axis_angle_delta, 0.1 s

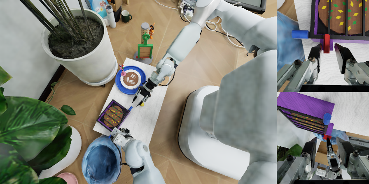R 424 62 331, 37 75 -54, -93 24 -30, 35. L 467 256 300, 48 -12 -87, -25 -97 -1, 23. Camera 357 189 1068, 10 -27 -96, -94 -33 0

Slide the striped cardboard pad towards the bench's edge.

right position: 0.4 -0.4 -0.2; rotation: -0.35 -0.44 -0.83 0.8; gripper: 3.6
left position: 0.3 0.0 3.3; rotation: -0.27 -0.95 -0.13 0.4; gripper: 2.4
